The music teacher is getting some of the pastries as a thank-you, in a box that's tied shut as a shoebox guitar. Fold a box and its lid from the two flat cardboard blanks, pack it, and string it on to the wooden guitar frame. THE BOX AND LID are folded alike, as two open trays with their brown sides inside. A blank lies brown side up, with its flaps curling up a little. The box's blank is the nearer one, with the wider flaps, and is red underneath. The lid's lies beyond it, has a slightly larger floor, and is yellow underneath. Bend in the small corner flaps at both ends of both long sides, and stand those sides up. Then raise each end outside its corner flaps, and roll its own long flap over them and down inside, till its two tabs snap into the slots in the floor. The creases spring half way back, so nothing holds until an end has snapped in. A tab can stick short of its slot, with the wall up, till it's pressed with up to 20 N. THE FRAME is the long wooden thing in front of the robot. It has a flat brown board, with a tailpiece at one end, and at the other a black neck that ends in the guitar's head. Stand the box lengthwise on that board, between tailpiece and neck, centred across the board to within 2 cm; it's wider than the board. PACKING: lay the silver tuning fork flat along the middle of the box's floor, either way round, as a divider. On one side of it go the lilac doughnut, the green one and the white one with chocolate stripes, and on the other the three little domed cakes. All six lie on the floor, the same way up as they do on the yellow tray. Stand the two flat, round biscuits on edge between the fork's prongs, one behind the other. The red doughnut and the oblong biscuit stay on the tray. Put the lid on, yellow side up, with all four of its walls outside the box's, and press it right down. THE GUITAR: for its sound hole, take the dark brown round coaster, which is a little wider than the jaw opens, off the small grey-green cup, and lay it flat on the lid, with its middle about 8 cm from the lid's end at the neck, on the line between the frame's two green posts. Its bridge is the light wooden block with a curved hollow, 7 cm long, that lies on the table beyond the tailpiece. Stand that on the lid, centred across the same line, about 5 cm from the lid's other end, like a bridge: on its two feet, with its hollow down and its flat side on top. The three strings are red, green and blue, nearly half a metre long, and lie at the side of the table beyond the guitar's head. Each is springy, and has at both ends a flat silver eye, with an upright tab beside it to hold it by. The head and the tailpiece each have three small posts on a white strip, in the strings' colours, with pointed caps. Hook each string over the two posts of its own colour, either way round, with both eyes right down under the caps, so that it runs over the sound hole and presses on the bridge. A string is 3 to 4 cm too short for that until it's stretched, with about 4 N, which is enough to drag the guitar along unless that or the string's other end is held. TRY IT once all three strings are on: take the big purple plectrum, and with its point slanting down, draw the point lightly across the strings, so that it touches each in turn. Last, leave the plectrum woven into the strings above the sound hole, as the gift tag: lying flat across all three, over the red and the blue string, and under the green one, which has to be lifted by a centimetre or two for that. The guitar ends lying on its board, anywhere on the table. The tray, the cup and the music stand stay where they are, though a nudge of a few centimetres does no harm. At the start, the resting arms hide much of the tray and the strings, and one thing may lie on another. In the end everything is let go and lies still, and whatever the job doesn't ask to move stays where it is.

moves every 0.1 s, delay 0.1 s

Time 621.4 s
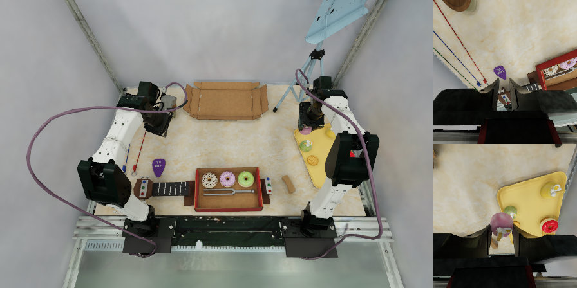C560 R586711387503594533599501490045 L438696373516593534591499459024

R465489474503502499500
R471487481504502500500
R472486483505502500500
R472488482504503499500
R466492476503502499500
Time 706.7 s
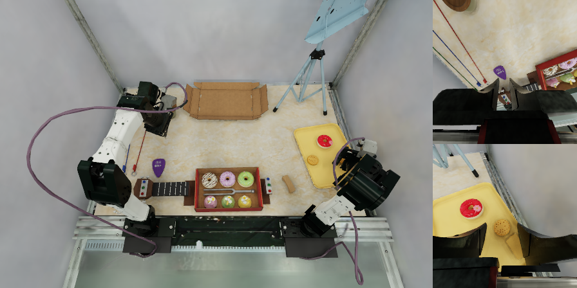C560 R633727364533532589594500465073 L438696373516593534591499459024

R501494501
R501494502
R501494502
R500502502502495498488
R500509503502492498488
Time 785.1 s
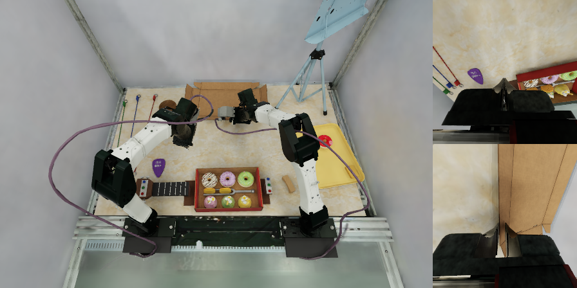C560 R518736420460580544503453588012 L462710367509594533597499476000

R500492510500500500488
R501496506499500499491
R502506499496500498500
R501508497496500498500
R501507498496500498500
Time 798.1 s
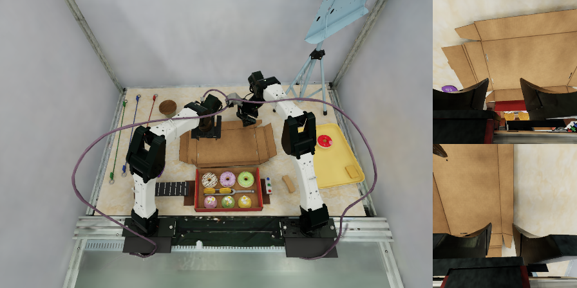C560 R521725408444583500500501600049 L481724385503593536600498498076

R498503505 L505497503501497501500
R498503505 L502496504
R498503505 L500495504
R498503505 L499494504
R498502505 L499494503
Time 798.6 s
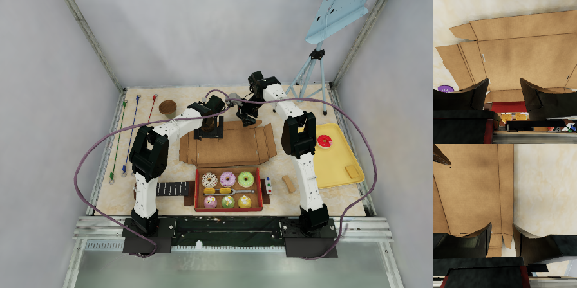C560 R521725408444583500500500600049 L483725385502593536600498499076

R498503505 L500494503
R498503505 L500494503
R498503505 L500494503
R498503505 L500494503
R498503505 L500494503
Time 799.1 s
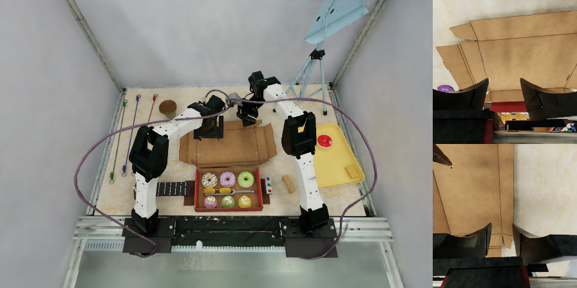C560 R521725408443582499500501600049 L483725385502593536600499499076

R498503505 L500495503
R499502505 L499498502
R499501505
R499499504 L499502499
R499498503
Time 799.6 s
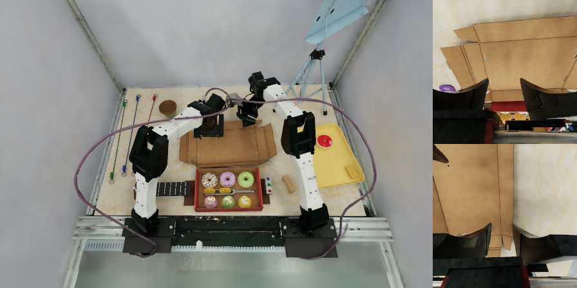C560 R521727409442582499499501600049 L483723386501593538600499500076

R499498502
R499498502
R499498502
R499498502
R499498502
R499498502
R499498501
R499498501
R499499501
R499499501
R499499501
R497505506501497504500 L495512499500498500500
R495511509501495507500 L492522498500497500500
R494513510500495508500 L491525497500496500500
R497515505499496505500 L491526498500496500500
R497512501500498503500 L494521502502496499500
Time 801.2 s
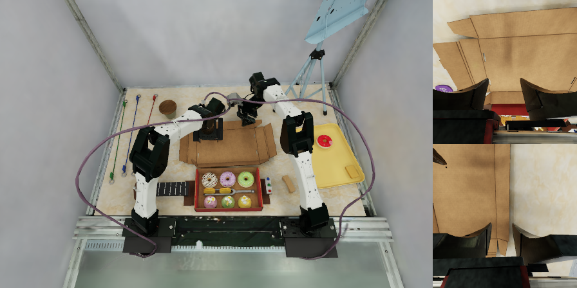C560 R520730412438578498496500600049 L481729384499593536600500502076

R497506499 L496518504502497498500
R497506499 L495517503501497499500
R499508497 L496515503
R499509496 L496513503
R500509496 L495513502
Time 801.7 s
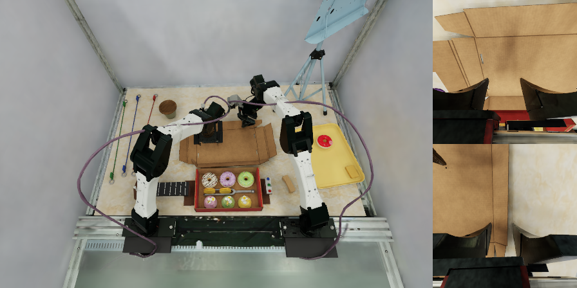C560 R520734413437577497496500600049 L482734384499593537600499504076

R499507497 L495514502
R499506497 L494514502
R499504496 L494512501
R499501497 L494509501
R500499497 L494507501
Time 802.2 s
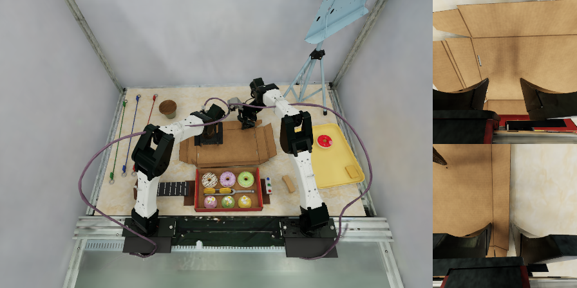C560 R520737413436577497496500600049 L482737384499593537600499504076

R500500497 L494506501
R500500496 L494506501
R500500496 L493506500
R500500496 L493506500
R500500496 L493506500
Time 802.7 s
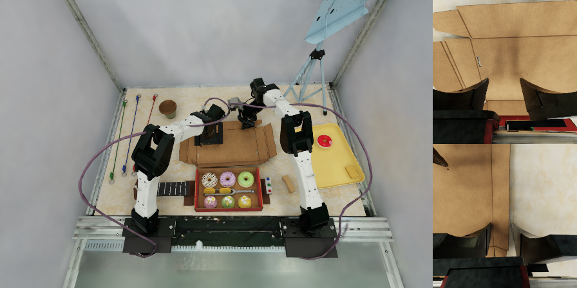C560 R519737413436576497496500600049 L482737385500593537600499504076

R500500496 L493506500
R500500496 L493505500
R500500496 L494504500
R500500496 L496502502
R500500497 L496501502
R500500496 L496501501
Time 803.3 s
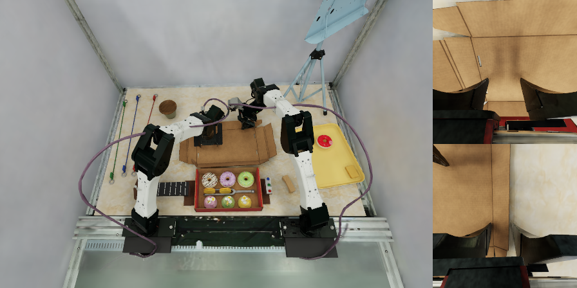C560 R519737413435576498496499600049 L481738384499593537600499504076

R500500496 L496501501
R500500496 L497501501
R500500496 L497501501
R500500496 L497501501
R501500497 L497501501
R501500497 L497501501
R500500497 L497501501
R500500496 L497501501
R500500497 L497501501
R501500495 L497502501
R501499493 L497503501
R501499491 L497503501
R500499490 L498503500
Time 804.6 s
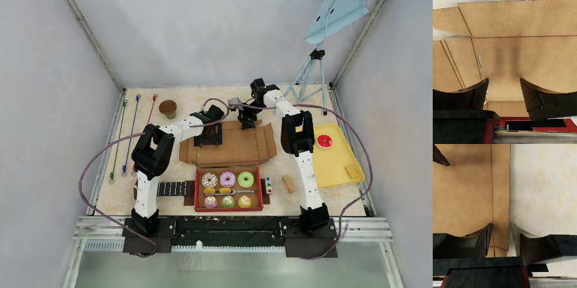C560 R519737413435576499496498600049 L481738384499593537600499505076

R500499492 L498503500
R500499493 L498503500
R500496493498499498493 L497503500
R500494491498499498493 L498503500
R500492490498499498491 L498503500
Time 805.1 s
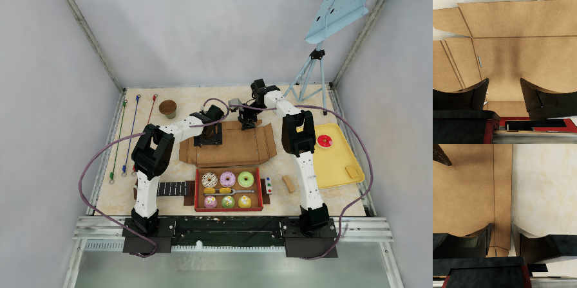C560 R520737411435576499496498600046 L481738384499593537600499505076

R500489490499500498495 L498503500
R500486489499500498485 L498503500
R500484487498500498487 L498503500
R499484488498500499491 L499503499
R499487486497500499485 L499503499
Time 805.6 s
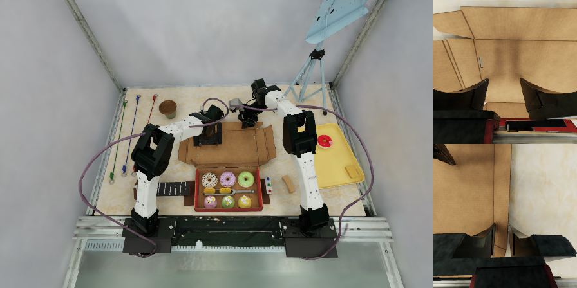C560 R520736411435576500496497600029 L481738385499593538600499505076

R499487484497500499486 L499503498
R499488483496499499488 L499503498
R498493486496499498490 L500503498
R498496490496499498492 L500503498
R498496491496499498484 L500503498
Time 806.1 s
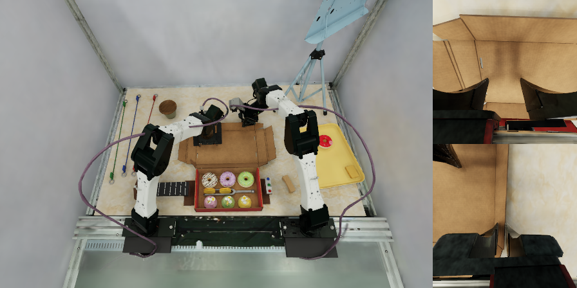C560 R520733409435576500496496600016 L480738385499593538600499506076

R498497493497499498486 L500503498
R498498495497499498488 L500503498
R498501497499499498491 L500503498
R498502500500499497493 L500503497
R499503503502499497500 L500503496
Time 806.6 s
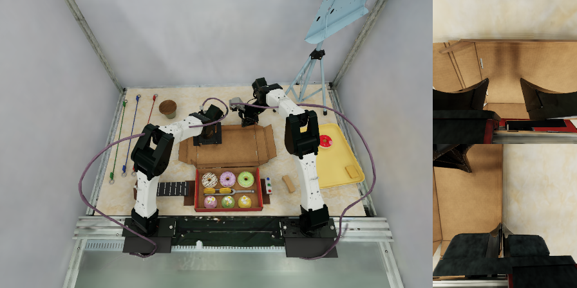C560 R520731406434575496496501600003 L480738386499592538600499506076

R499503503502499497500 L500504496
R499504503502499497500 L500504496
R499504503502499497498 L500503496
R499504503502499497498 L500504496
R499503503502499497498 L500503496
R499503503502499497498 L500504496
R499503503502499497498 L500504496
R499503503502499497498 L500504496
R499503503502499497498 L500503496
R500503503502499497498 L500503496
R500503503 L500503496
R500503502 L501503496
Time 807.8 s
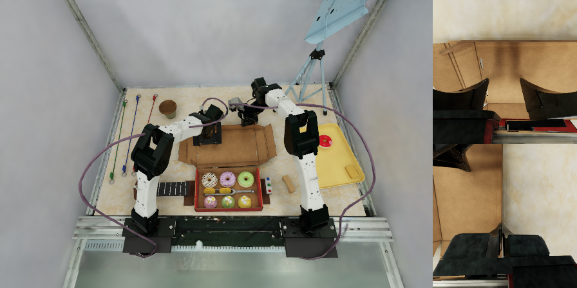C560 R520731407435576497496500600003 L480738386499592539600499506076

R501503502 L501504496
R501503502 L501503496
R501503502 L501503496
R501503502 L501503496
R501503502 L501503496
R501503501 L501503496
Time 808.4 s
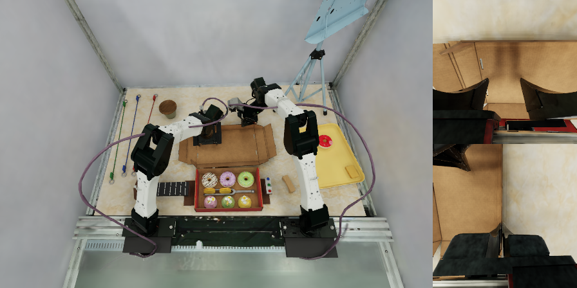C560 R520731407436577497495500600003 L480738386499592539600499506076

R501503501 L501503495
R501503501 L501503496
R501503501 L501491495
R501502501 L501478495
R501502501 L497465495498501500493
R501502501 L493452495498502500493
L488444504501503499477
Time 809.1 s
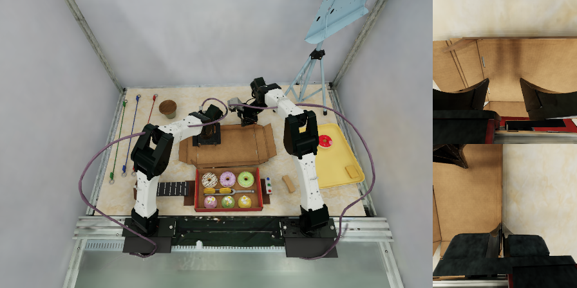C560 R519731407436577497495499600003 L478738384496593535600501507072

R500501500 L484437512503504497482
L482444524505507496470
L481455532504510496482
L489466527503511497488
L490474528502513498482
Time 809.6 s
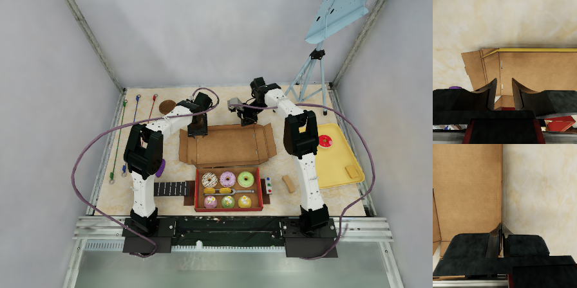C560 R519731407436577497494498600003 L469726391497593536600501507035

L492483530501514499482
L494489525500513499487
L490492528500513499482
R501500499 L488491530500514499483
L495498527502513498491
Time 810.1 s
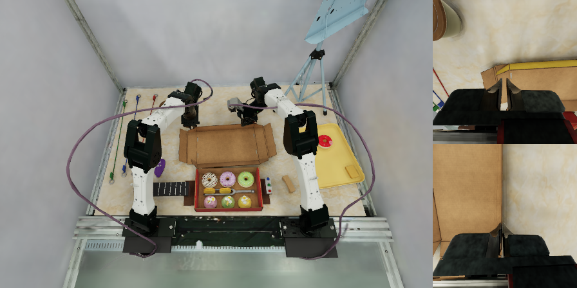C560 R519731407436577497494498600003 L461725402500593536600501499005

L500507519502511498500
L507516507501509498500
L513520504502507498500
L513515504502506498500
L512506497503505497500
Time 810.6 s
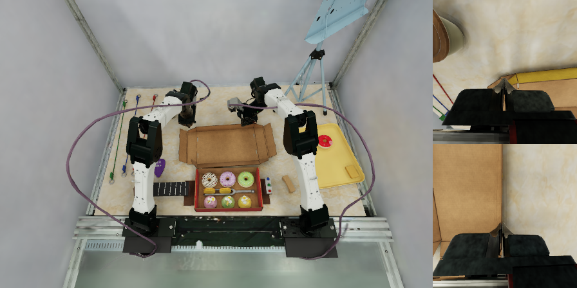C560 R519731407436577497494499600003 L457733407501594535600501493000

L513495493504505497500
L513489489504505497500
L514479494505505497500
L515479493504504497500
L516479494504504497500
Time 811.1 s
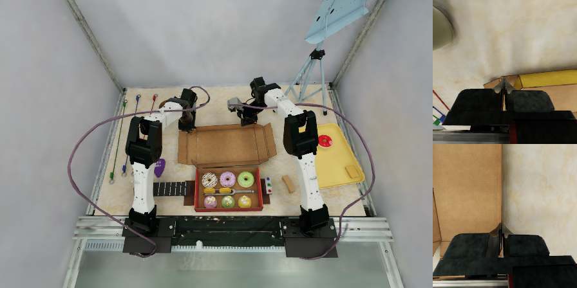C560 R519731407436577497494499600003 L456738404501594534600502493000

L518479492503504497500
L519479490503504497500
L520479490503504497500
L521479489503504497500
L519479492503503497500
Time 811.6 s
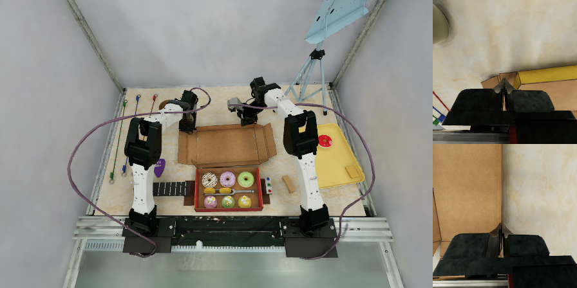C560 R519731407436577497494499600003 L457738401501594535600502492000

L517479496503503497500
L516479498503503497500
L515479498503503497500
L515479498503503496500
L515479498503502496500
L515479498503502497500
L515479498503503497500
L515479498503503497500
L515479498503503496500
L515479498503503497500
L515479498503503497500
L515479498503503497500
L500500500500500500500
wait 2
L504499499
L504499499
L504499499
L503500499
L503499499
L503499499
L502499499
L502500499
L502499499
L502499499
L503499499
L502499499
L502499499
L502499499
L502499499
L503499499
L502499500
hold
L504494500501501499500
L512484499503502497500
L515479499503503497500
L514479499503503497500
L512480500503502497500
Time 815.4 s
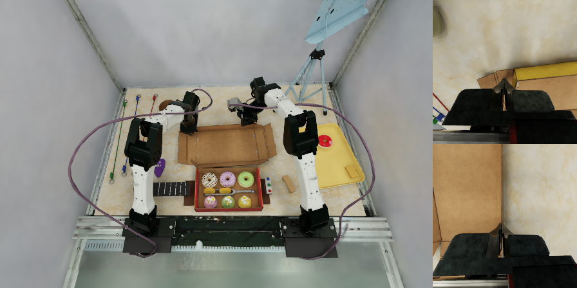C560 R519731407436577497494499600003 L459738400501594534600502490000

L508480502504501497500
L506480503504500497500
L505481503504501497500
L506481504503501497500
L505482504503501497500
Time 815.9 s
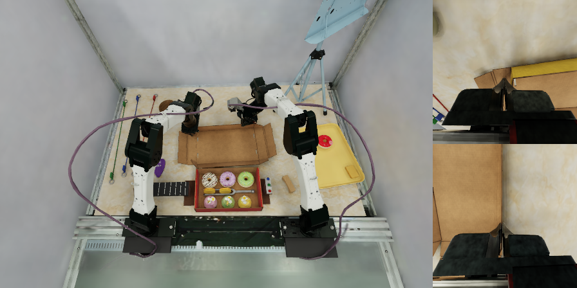C560 R519731407436577497494499600003 L461737399502594534599502490000

L505482504503501497500
L505482504503501497500
L505482504504501497500
L505482504504501498500
L505482504504501498500
L505482504504501498500
L505482504504501498500
L505482504504501498500
L505484504503501498500
L504488503
L502495502
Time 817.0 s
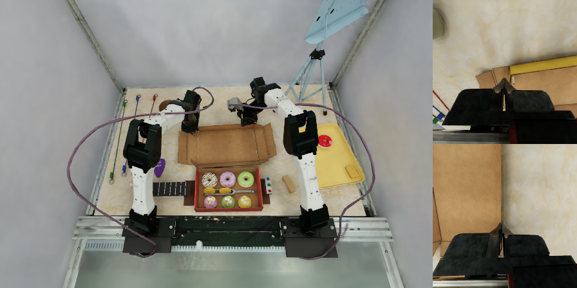C560 R519731407436577497494499600003 L461734399504593537599500489000

L502498502
L502498502
L502498502
L502498503
L502498503
L502498503
L502498503
L502498503
L502498503
L502498503
L502498503
L502498504
L501499503
hold
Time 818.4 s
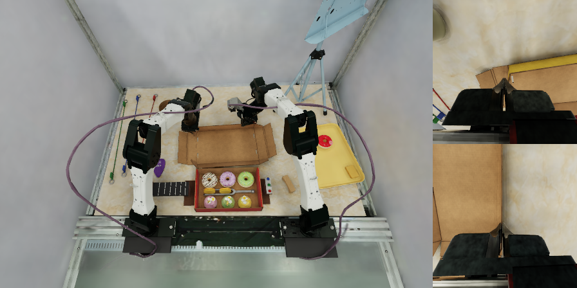C560 R519731407436577497494499600003 L462733400505593537599500489000

L500502500
L496488504
L493473507
L490461510
L491467507
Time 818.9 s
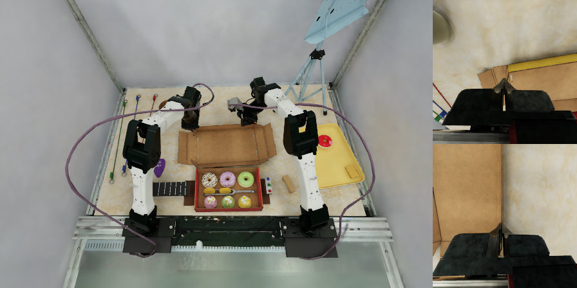C560 R519731407436577497494499600003 L463728401506592538599499488000

L474479500
L458490495497500502500
L446492495497499502500
L456494496
L458496494498501502500
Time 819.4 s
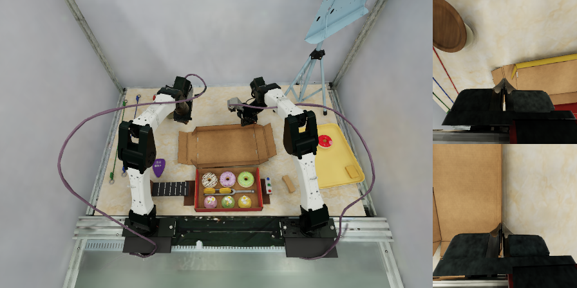C560 R519731407436577497494499600003 L454718404506592539599498490000

L461499492497503502500
L454500491497503502500
L461501492497502502500
L459499493498502502500
L460498493498503501500
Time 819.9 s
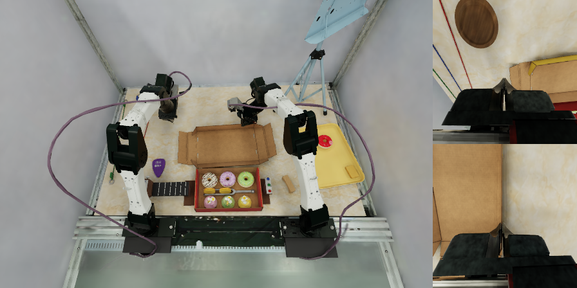C560 R519731407436577497494499600003 L439715404505592539600499491000

L456497493498503501500
L462498493498502501500
L469499493503504499514
L479498493508507497505
L488499494514511494505
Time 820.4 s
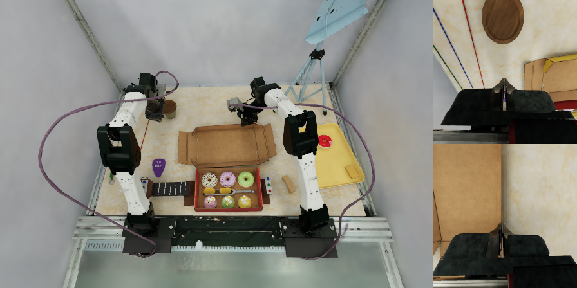C560 R519731407436577497494499600003 L426714403505592539599498490005

L492498500520511493500
R500486495505500500498 L498499507523512492505
R501472490510501500498 L503499511523512492505
R502464487513502500498 L503499514521511493505
R501450489518502500498 L503499514521510494505
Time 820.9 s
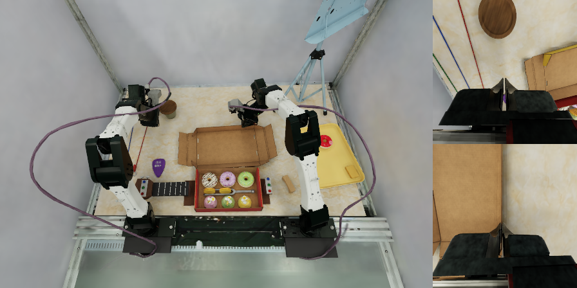C560 R520731404436577498495499600003 L425714398518583552597492479003

R497438498524502501498 L503499511522510494500
R494437500525502501498 L503498509520509494500
R493435499525502501498 L503496509521509494500
R494438498525502500498 L504494510522509493500
R496444500523503500498 L504496508521509494500
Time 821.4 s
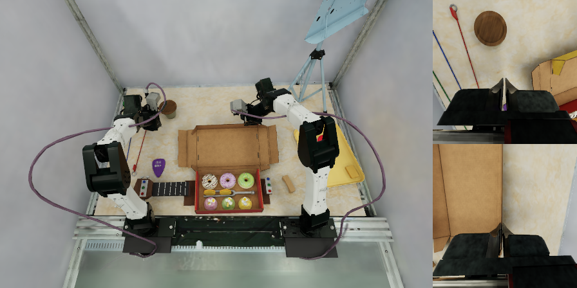C560 R521716398436576512497481598003 L427715399530570565594489468004

R497441504522503500498 L505497507521509494500
R497437508522503500498 L505495507522510494500
R498446510519503500498 L504495507519508495500
R499443510519503500498 L503493506520508495500
R499438511519502500498 L504492506521509495500
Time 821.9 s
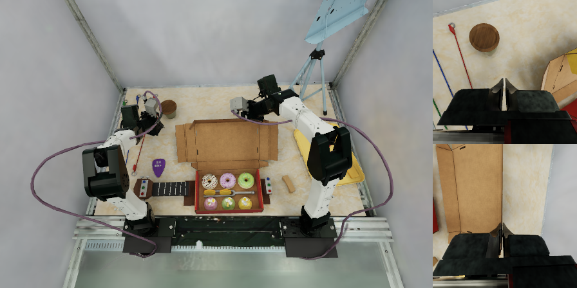C560 R521702395436573524498466594003 L429716398541555573590488459004

R498444511517502500498 L503494504517507496500
R497438511518502501498 L503495502517507496500
R497436509518501501498 L503494503516507496505
R498439508518501501498 L502498501514506495505
R498439508518501501498 L501501500512505495500
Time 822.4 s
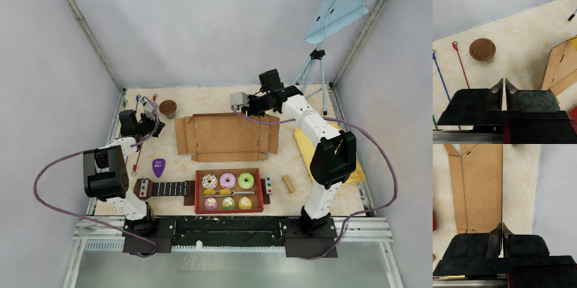C560 R521692397436571531498459591003 L431714399549539578586492450006

R499444507517501500498 L501504500510504496500
R498447507516501500498 L501509498507504496500
R498450506515501500498 L501511498505503496500
R498453506515500501498 L499510497504503497500
R499454505515500501498 L499511497504502497500
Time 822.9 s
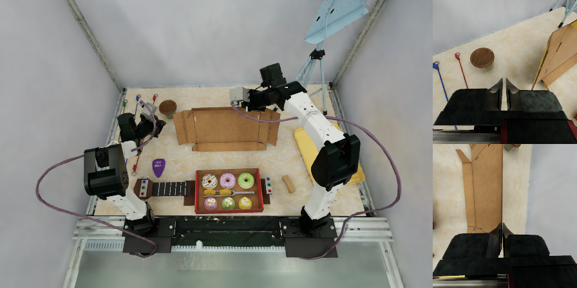C560 R521685397437569535499454589003 L433712400554528579583495445007

R499456505515500501498 L498512496502501497500
R499455506515500501498 L499514495504502496500
R498455506515500501498 L500515495506504495500
R498456507515500501498 L501515494509505494500
R498459506514500501498 L502513494510506494500
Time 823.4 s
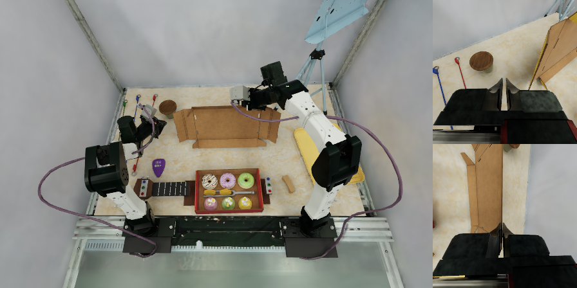C560 R521682397437569536499453588003 L433712400557521579581496442007

R498461506514500501498 L502507495509504495500
R498462505514500501498 L500502496507503497500
R498462506514500501498 L499501496505501498500
R498462506514500501498 L498505496
R498462506514500501498 L497510495
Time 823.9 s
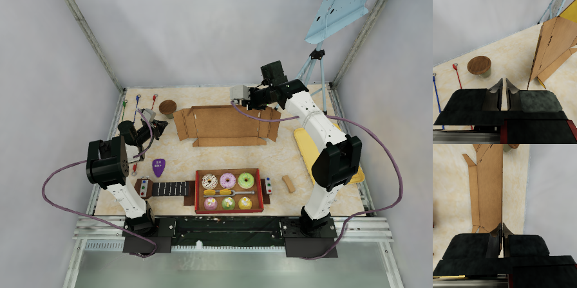C560 R521682397437569536499453588003 L435712400561511578579499438007

R497462506514500501498 L496513494
R498462506514500501498 L497515494497500499500
R498464505512500502498 L496516494497500499500
R498470506511500502498 L496516494497499499500
R498473506510500502498 L496516494497499499500
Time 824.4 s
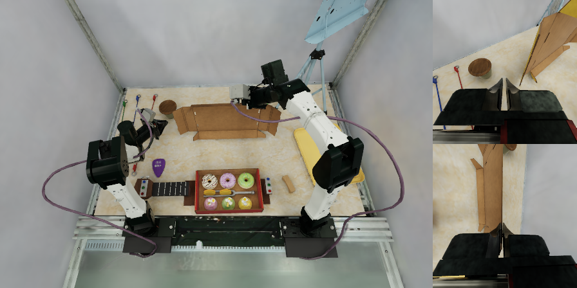C560 R521679397437568538499450586003 L435711400562510578578500438007

R498475506509500501498 L496516494497499499500
R498475505509500501498 L496516494497499499500
R498475505509500501498 L496516494497499499500
R498476505509500501498 L496516494497499499500
R498477505509500501498 L496516494497499499500
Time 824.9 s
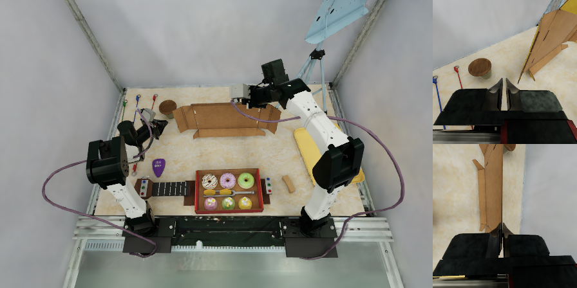C560 R521678398437567539499449586003 L435711400562510578578500438007

R498477505509500502498 L496514495497499499500
R498477505509500502498 L497508497
R498477505509500502498
R498477505509500502498
R498477505509500502498
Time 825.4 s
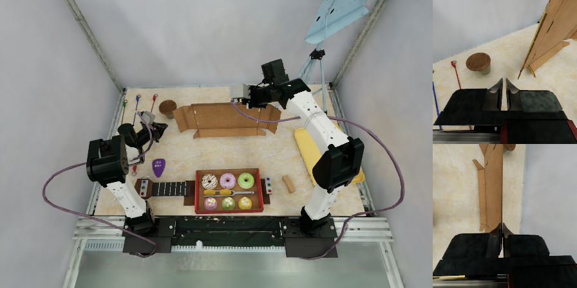C560 R521678398437567539499449586003 L434715398561512578579497439007

R498478505508500502498
R498483504506500501498
R498490504504500500498
R498495503
R498497503
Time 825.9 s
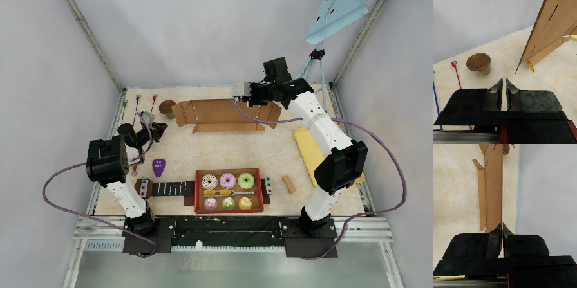C560 R521673398436564543499444583003 L434715398561511578579498438007

R498497503
R498497503
R498497503
R498497503
R498497503
R499498503
R500500502
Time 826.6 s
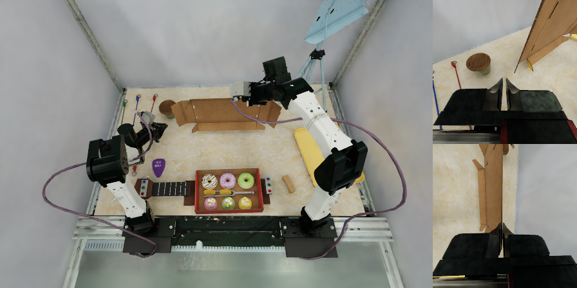C560 R521672398436564544499443582003 L434715398561511578579498438007

R500502502
R500503501
R500503501
R500503501
R500503501
R500503501
R500503501
R500503501
R500509504491500500498
R500514506483500500498
R500522507479500500498
R502537502475500500498
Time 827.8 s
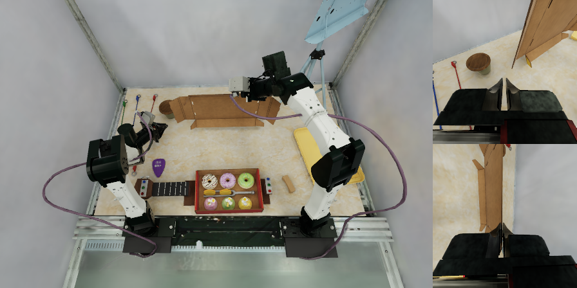C560 R519668401436563543499443582003 L434715398561511578579498438007

R506547492476500499498
R507544489481501500498
R505536491488501501498
R503533493492501501498
R503527496496501501498
